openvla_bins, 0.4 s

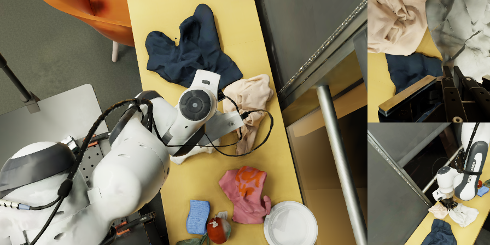R 66 -57 1188, 13 -6 99, -86 49 14, 9. Camera 1316, 0 -18 -98

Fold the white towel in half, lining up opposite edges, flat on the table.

103 155 120 138 136 114 0
